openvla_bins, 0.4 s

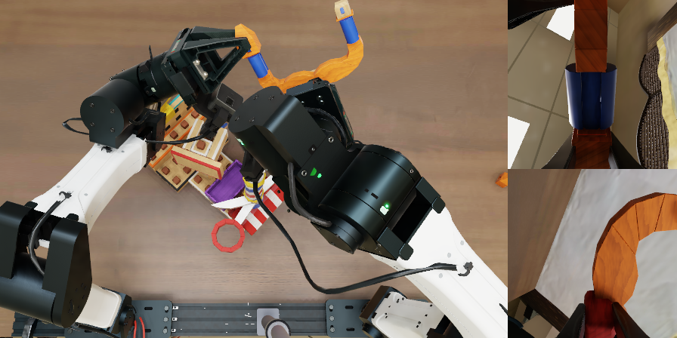R 79 -98 544, 12 -65 75, -43 -72 -55, 19. L -15 -158 535, 88 -27 -39, 12 -67 74, 19. Camera 896, 1 -29 -96

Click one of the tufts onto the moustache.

133 141 148 119 140 122 0 118 115 115 131 138 108 15
